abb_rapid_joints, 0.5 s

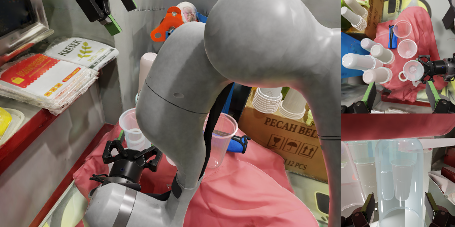R joints 19 48 41 -134 -126 68 -21, 455 92 96, 98 -18 0, 18 98 0, 87. L joints -19 -16 15 -118 -27 103 109, 476 107 419, -1 -51 -86, -96 24 -14, 87. Camera -72 22 668, 73 -2 -68, 0 -100 3
T_ROB_R: MoveAbsJ [19.4,47.9,41.4,-133.8,-126.2,68.0,-20.7], vmax, fine, tool0;
T_ROB_R: g_MoveTo 87.3;
T_ROB_L: MoveAbsJ [-18.8,-15.6,15.2,-118.3,-27.2,103.5,109.2], vmax, fine, tool0;
T_ROB_L: g_MoveTo 87.1;

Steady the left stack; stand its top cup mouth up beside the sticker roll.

T_ROB_R: MoveAbsJ [21.0,49.1,43.1,-135.1,-123.6,64.7,-19.0], vmax, fine, tool0;
T_ROB_R: g_MoveTo 87.6;
T_ROB_L: g_MoveTo 87.6;
